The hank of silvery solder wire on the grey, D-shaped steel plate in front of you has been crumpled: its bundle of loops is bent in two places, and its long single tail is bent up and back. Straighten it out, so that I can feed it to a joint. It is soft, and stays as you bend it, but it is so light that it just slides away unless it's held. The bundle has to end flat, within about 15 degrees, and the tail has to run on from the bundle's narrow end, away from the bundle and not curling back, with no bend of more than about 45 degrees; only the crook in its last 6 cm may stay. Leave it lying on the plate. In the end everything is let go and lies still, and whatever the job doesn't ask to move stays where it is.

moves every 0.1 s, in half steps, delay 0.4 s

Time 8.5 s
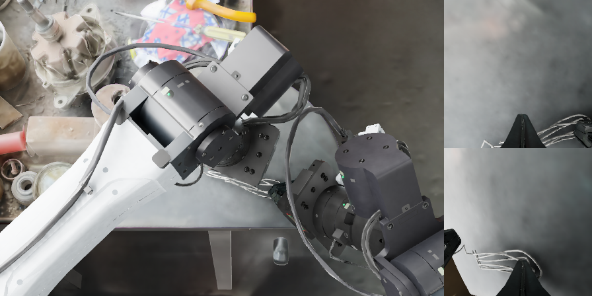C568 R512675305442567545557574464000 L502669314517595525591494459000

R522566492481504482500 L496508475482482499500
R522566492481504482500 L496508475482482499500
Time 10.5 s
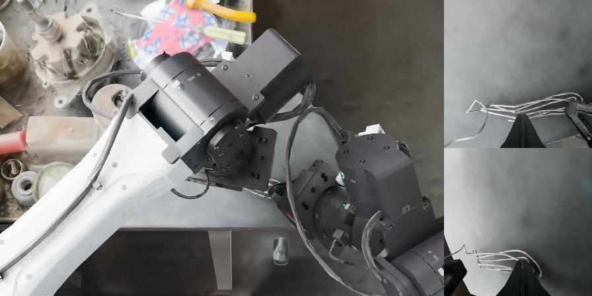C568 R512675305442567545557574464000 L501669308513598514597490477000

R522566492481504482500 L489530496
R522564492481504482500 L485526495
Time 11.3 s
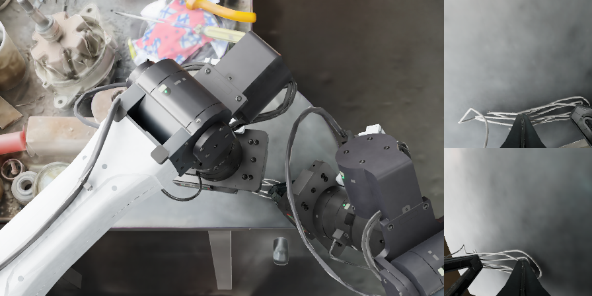C568 R512675305442567545557574464000 L500673307520597511596483480000

R522564492481504482500 L481544493492502509500
R522564492481504482500 L481538493492502509500
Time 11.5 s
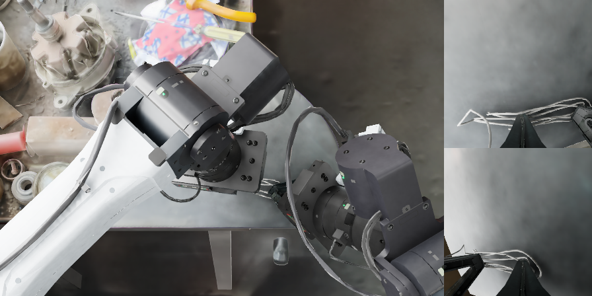C568 R512675305442567545557574464000 L500674308520597511596483480000

R522564492481504482500 L481538493492502511500
R522564492481504482500 L481538493492502513500
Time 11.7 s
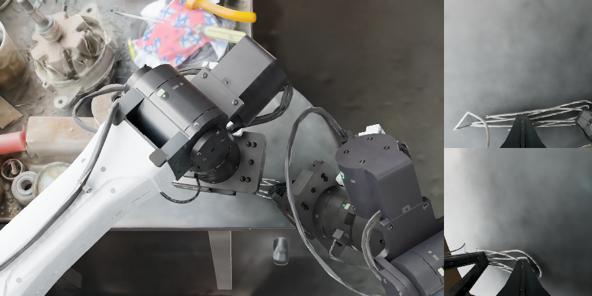C568 R512675305442567545557574464000 L500675308520597511596482480000

R522564492481504482500 L481538493492502513500
R522564492481504482500 L481538493492502511500
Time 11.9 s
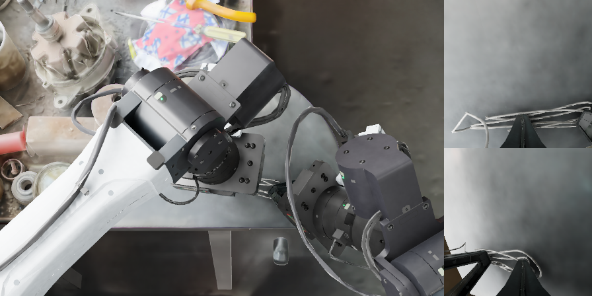C568 R512675305442567545557574464000 L500675308521597512596482480000

R522564492481504482500 L481538493492502511500
R522564492481504482500 L481538493492502513500
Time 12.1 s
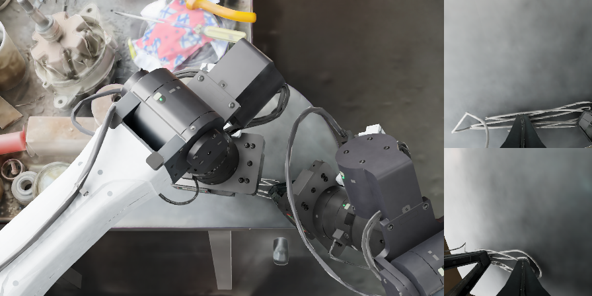C568 R512675305442567545557574464000 L500675308521597512596481480000

R522564492481504482500 L481538493492502513500
R522564492481504482500 L483538493492502513500
R522564492481504482500 L491516496494502513500
R522564492481504482500 L500492498495500515500
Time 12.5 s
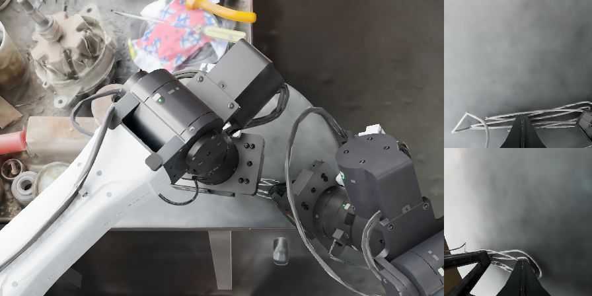C568 R512675305442567545557574464000 L500675308521597512596481480000

R522564492481504482500 L503486505503500515500
R522564492481504482500 L508478514517498507500
R522564492481504482500 L499480516524498500500
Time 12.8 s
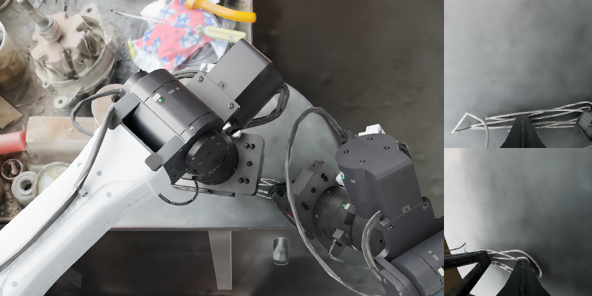C568 R512675305442567545557574464000 L500675307521597512596481480000

R522564492481504482500 L495484519525498494500
R522564492481504482500 L486488522528502491500
